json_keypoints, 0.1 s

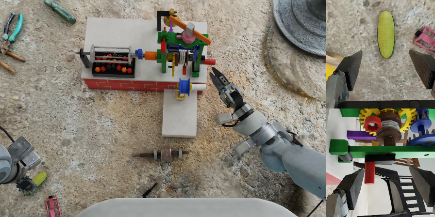R 478 -135 201, 80 59 10, -13 1 99, 63. L 184 417 88, -7 6 -100, -68 -73 0, 65. Camera 104 12 1201, 26 0 -97, -1 -100 0
{"right": {"points": [382.4, -205.6, 188.3, 483.9, -135.1, 159.6, 473.0, -134.6, 241.6]}, "left": {"points": [191.7, 409.5, 207.4, 155.0, 385.7, 87.9, 212.7, 447.5, 87.8]}}

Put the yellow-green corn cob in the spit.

{"right": {"points": [382.2, -205.3, 188.4, 484.0, -135.0, 159.2, 472.9, -134.4, 242.3]}, "left": {"points": [191.9, 408.3, 196.0, 159.3, 389.3, 76.3, 208.7, 443.2, 76.7]}}
